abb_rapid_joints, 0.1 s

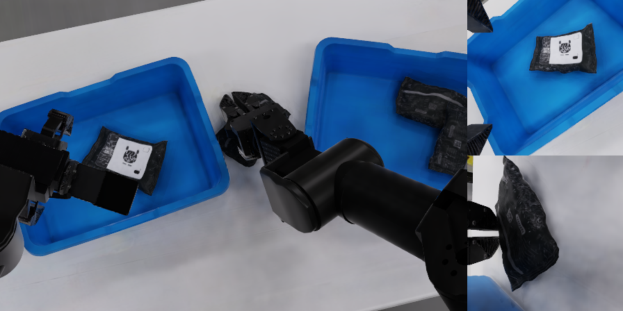R joints -63 -4 114 -33 71 -2 17, 652 -56 22, 69 16 -70, -21 98 2, 7. L joints -53 38 -64 -81 -41 9 -72, 569 233 129, 28 7 -96, -83 52 -21, 104. Camera 233 41 1067, 30 -7 -95, -22 -97 0
T_ROB_R: MoveAbsJ [-62.9,-3.6,113.9,-32.8,70.9,-2.1,16.6], vmax, fine, tool0;
T_ROB_R: g_MoveTo 7.3;
T_ROB_L: MoveAbsJ [-52.7,38.3,-64.2,-80.7,-41.0,8.8,-71.8], vmax, fine, tool0;
T_ROB_L: g_MoveTo 104.2;

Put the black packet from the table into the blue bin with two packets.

T_ROB_R: MoveAbsJ [-65.6,-8.5,113.4,-42.3,69.7,-4.9,20.6], vmax, fine, tool0;
T_ROB_R: g_MoveTo 6.5;
